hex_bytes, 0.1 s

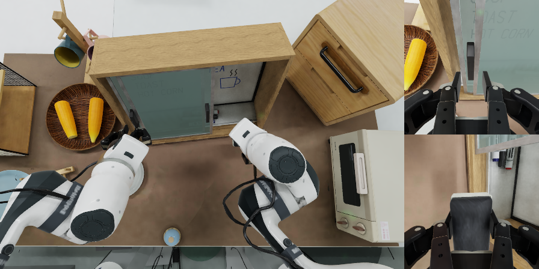R 155 741 99, -4 96 26, -7 -26 96, 49. L -200 657 118, -7 77 63, 99 0 11, 33. Camera 891, 2 99 15, 100 -2 0

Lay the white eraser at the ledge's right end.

7FD80B81E800800800E5C800800800800800800A16
